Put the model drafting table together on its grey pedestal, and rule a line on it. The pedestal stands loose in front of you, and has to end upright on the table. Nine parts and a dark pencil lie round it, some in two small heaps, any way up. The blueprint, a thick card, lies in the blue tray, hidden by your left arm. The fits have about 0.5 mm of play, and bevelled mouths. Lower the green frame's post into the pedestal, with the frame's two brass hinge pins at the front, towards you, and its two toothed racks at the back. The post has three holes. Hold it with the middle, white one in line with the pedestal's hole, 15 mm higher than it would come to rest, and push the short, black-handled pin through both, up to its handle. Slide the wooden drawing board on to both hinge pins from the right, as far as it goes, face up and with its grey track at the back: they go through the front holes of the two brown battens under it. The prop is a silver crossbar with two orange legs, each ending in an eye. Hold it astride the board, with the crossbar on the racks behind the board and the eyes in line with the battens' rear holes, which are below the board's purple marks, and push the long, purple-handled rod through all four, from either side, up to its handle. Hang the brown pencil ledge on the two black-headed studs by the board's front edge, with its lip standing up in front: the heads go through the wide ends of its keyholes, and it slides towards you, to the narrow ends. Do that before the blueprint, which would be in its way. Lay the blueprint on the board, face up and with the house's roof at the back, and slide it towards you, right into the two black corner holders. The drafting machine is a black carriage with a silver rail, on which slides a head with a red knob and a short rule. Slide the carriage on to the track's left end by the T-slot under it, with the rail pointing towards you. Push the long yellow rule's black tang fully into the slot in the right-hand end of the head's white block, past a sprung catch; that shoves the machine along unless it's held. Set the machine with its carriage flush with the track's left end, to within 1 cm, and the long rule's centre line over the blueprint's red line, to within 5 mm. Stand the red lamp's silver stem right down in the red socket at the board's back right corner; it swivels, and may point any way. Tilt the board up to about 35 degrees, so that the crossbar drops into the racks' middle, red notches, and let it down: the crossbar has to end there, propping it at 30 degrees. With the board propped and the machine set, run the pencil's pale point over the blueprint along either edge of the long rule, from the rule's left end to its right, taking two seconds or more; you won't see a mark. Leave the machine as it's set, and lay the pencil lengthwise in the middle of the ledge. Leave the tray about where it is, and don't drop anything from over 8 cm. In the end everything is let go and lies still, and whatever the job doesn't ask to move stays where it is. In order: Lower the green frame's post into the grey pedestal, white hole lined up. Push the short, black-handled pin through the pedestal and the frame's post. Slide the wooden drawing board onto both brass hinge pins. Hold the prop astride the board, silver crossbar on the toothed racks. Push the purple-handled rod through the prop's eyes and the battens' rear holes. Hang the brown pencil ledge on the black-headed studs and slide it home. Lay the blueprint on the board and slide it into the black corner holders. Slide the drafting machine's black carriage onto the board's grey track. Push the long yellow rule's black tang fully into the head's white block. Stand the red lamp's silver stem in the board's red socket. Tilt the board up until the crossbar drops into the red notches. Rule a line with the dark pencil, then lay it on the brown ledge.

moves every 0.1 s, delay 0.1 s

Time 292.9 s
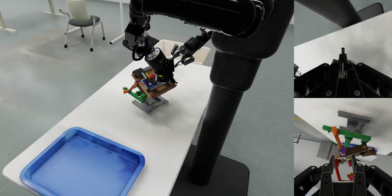C537 R533626487427548451435474571040e622555537 L530623440555582513554453570006e496526394

Le499502498
Le499503498
hold
hold
hold
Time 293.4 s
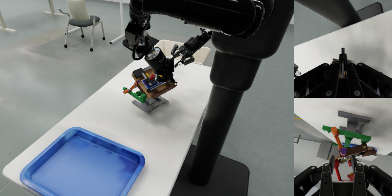C537 R533626487427548451435474571040e622555537 L530623440555583513554454570006e496526394

hold
hold
hold
hold
hold
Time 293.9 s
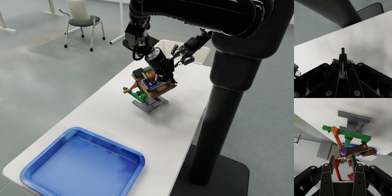C537 R533626487427548451435474571040e622555537 L530623440555582513554453570006e496526394

hold
L500501499
L500502499
L500502499
L500503499
L501502501
L502502503
L503502504
L504502506
L505501507
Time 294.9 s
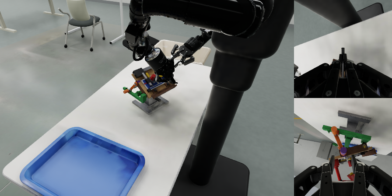C537 R533626487427548451435474571040e622555537 L530624441555583513554453570006e496527395

L506501507
L507501507
L507501507
L507500507
L508500507
